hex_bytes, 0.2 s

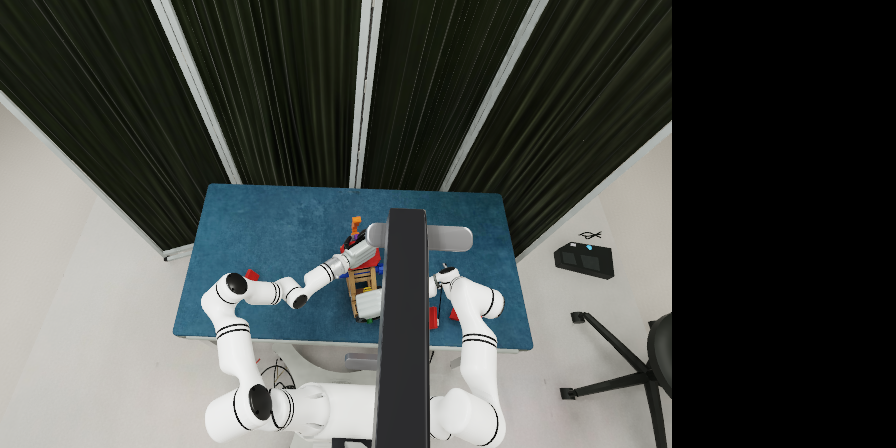R 120 1213 294, 5 97 -25, -98 1 -17, 18, tips -9 81 131, -8 124 137, -15 90 84, -33 89 79, -52 94 76. L 77 1067 530, -13 48 87, 99 -2 16, 36, tips -7 64 136, -5 122 143, 5 84 86, 23 85 82, 42 91 79. Camera 1268, 1 88 48, 100 -1 0

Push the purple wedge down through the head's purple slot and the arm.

7FD7FC8037F67FD8008A78008008008008008008008008008008008008008008008637FF6B07FE8027F793F800800800800800800800800800800800800800800800
